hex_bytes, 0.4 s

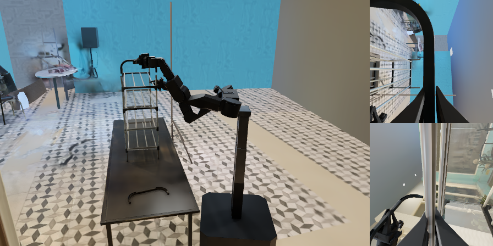R -275 458 2225, -92 -26 -28, -26 96 -5, 6. L -335 261 2048, -69 1 73, 0 -100 1, 13. Base. Camera 1074, 0 34 94, 100 0 0

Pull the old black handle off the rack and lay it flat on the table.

800800800800800800FFF7F68457FD8067EB7F7FFF800800800
